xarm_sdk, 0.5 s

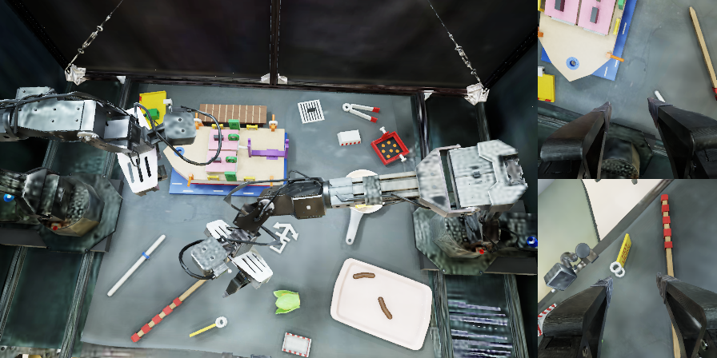R -164 82 168, -61 44 -66, 68 72 -15, 42. L 46 209 254, 10 -16 -98, -93 -36 -4, 36. Camera -208 -18 899, 35 2 -94, 6 -100 0
right.set_servo_cartesian([-163.5, 82.0, 168.2, -166.8, -47.4, 127.0])
right.set_gripper_position(574)
left.set_servo_cartesian([46.0, 208.8, 254.5, -177.6, -10.7, -69.4])
left.set_gripper_position(486)

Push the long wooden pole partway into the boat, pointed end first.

right.set_servo_cartesian([-191.0, 136.3, 145.0, -171.9, -55.3, 131.6])
right.set_gripper_position(567)
left.set_servo_cartesian([22.4, 251.0, 238.1, -178.9, -8.8, -81.4])
left.set_gripper_position(492)
